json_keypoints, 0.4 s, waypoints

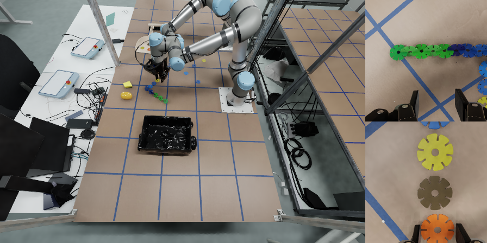R 593 104 18, 0 0 -100, 82 -58 0, 43. L 596 333 175, 0 0 -100, 82 -57 0, 44. Camera 460 1130 1018, -3 -48 -88, -100 -1 5
{"right": {"points": [592.6, 104.4, 137.7, 566.9, 122.4, 17.6, 618.9, 85.9, 17.8]}, "left": {"points": [596.7, 333.2, 295.0, 622.7, 314.8, 174.9, 570.1, 351.7, 175.1]}}

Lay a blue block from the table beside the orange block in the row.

{"right": {"points": [572.8, 109.1, 170.7, 546.8, 126.9, 50.6, 598.7, 90.4, 50.7]}, "left": {"points": [596.8, 333.1, 295.1, 622.6, 315.0, 175.0, 570.4, 351.6, 175.2]}}
